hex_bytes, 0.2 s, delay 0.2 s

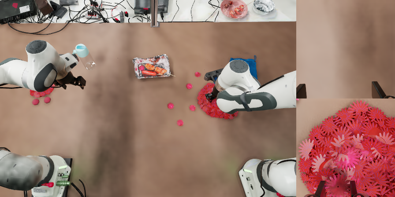R 344 1002 381, 2 100 -2, 96 -1 27, 35. L -404 888 410, 0 100 0, 100 0 -1, 87. Camera 1070, -2 93 36, 100 2 0

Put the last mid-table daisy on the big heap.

7FF8068058097FA7FFFFE800800800800800800004
